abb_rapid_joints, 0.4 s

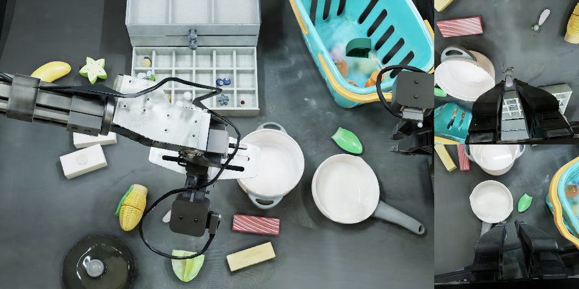R joints -6 -51 59 -2 54 4, 23 -273 147, 7 45 -89, 99 -16 0, 11. L joints -3 22 -3 10 66 92, 12 -2 90, 15 -7 -99, 17 98 -5, 11. Camera -254 -2 850, 36 -1 -93, 0 -100 1
T_ROB_R: MoveAbsJ [-6.3,-50.8,59.0,-1.6,53.9,4.4], vmax, fine, tool0;
T_ROB_R: g_MoveTo 11.0;
T_ROB_L: MoveAbsJ [-3.2,22.5,-2.8,9.7,66.4,91.8], vmax, fine, tool0;
T_ROB_L: g_MoveTo 10.7;

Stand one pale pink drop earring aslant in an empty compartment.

T_ROB_R: g_MoveTo 10.6;
T_ROB_L: MoveAbsJ [-2.7,24.4,-4.8,13.7,68.4,54.1], vmax, fine, tool0;
T_ROB_L: g_MoveTo 0.0;
